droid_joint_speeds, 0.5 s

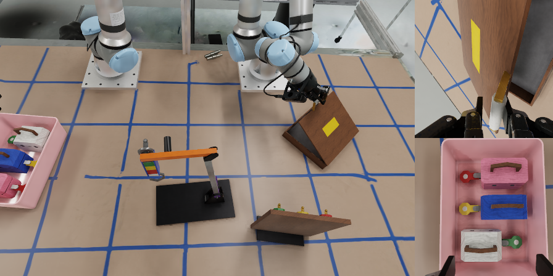R joints 41 -99 114 -116 -81 -43, 433 -607 254, 20 -2 -98, -9 -100 0, 88. L joints -74 -79 -153 -13 132 63, 307 511 163, 10 73 -68, -58 -51 -63, 25. Camera 866 12 838, -50 7 -86, 3 100 6

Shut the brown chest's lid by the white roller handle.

[0.00, 0.00, 0.00, 0.00, 0.00, 0.00, 0.00, -0.18, -0.63, -0.01, 0.30, 0.22, -0.43, 0.73]
